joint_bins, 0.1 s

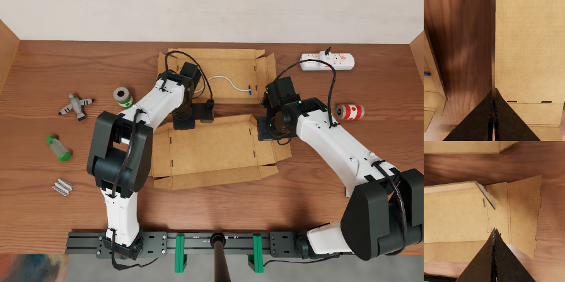R joints 16 98 66 -47 -1 11, 334 -154 94, 19 7 -98, 9 -99 -6, 0. L joints -21 123 91 -57 1 63, 385 112 39, 0 0 -100, -99 -12 0, 3. Camera 65 30 790, 32 -1 -95, 0 -100 1

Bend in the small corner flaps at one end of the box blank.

123 123 123 127 123 123 0 128 128 128 128 128 128 0
